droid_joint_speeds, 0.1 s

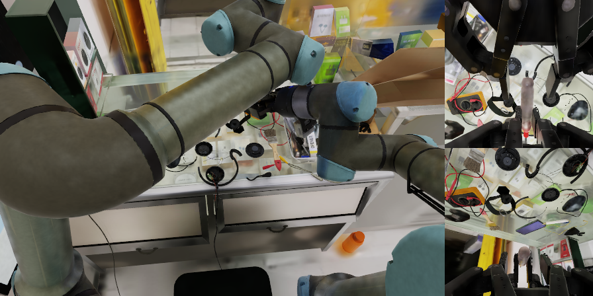R joints 83 -98 135 -173 -58 -27, 514 -86 270, 66 47 -59, -58 82 0, 47. L joints 42 -70 76 -97 -83 -82, 552 -60 263, 9 8 -99, -57 82 1, 16. Camera -57 61 831, 60 -6 -80, -9 -100 0

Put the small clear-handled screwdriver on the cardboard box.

[-0.02, -0.04, 0.02, 0.03, 0.01, -0.02, 0.50, 0.00, 0.00, 0.00, 0.00, 0.00, 0.00, 1.00]
